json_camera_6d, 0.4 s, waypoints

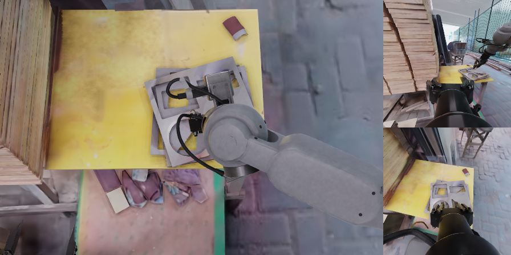R 28 -26 1061, -13 -12 98, 97 -22 10, 35. L -247 170 892, 9 -79 60, 99 10 -1, 88. Camera 1069, 0 -35 -94
{"right": {"position": [0.028, -0.026, 1.061], "rotation": [-0.209, -0.967, -0.145, 0.969, -0.225, 0.101], "gripper": 0.035}, "left": {"position": [-0.247, 0.170, 0.892], "rotation": [0.048, -0.599, -0.800, 0.995, 0.099, -0.014], "gripper": 0.088}}

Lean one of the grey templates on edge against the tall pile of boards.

{"right": {"position": [0.012, -0.083, 1.105], "rotation": [-0.261, -0.944, -0.203, 0.950, -0.289, 0.119], "gripper": 0.035}, "left": {"position": [-0.247, 0.170, 0.892], "rotation": [0.048, -0.599, -0.800, 0.995, 0.099, -0.014], "gripper": 0.088}}
